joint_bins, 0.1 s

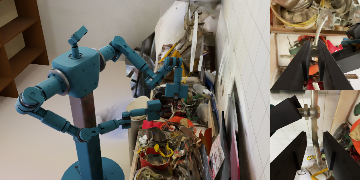R joints 138 -116 10 45 -64 -26 18, 547 259 237, 70 71 1, 0 1 -100, 26. L joints -145 -87 119 -91 -46 115 17, 590 244 271, 15 -34 -93, -91 -40 0, 10. Torso joints 383. Base. Head 21 48. Camera 1147 -1065 1366, -46 69 -56, 83 55 0

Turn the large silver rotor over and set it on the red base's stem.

128 128 128 128 128 128 128 79 128 128 128 128 128 128 128 0 128 128 128 128 128 128
